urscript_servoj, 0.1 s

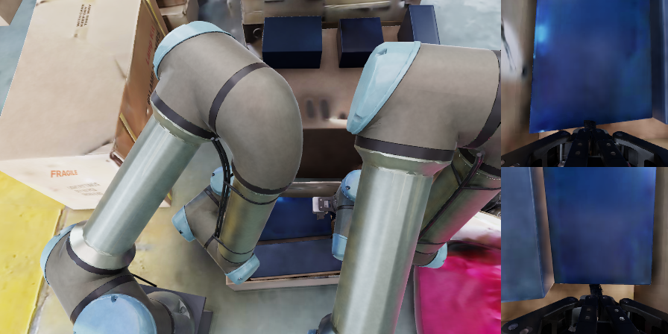R joints 87 -34 138 -195 -88 80, 371 -124 70, 4 3 -100, 99 14 4, 0. L joints 52 -32 143 -203 -92 -138, 329 154 70, -1 -4 -100, -98 -20 2, 0. Camera 81 -4 1058, 39 16 -91, 18 -98 -9
servoj([1.5234, -0.6006, 2.4027, -3.4080, -1.5431, 1.3953]) # right
rq_move(255) # right
servoj([0.9124, -0.5580, 2.5018, -3.5425, -1.6037, -2.4164]) # left
rq_move(255) # left

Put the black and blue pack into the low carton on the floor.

servoj([1.5075, -0.6476, 2.4218, -3.3799, -1.5426, 1.3792]) # right
servoj([0.9242, -0.6026, 2.5277, -3.5223, -1.6054, -2.4049]) # left
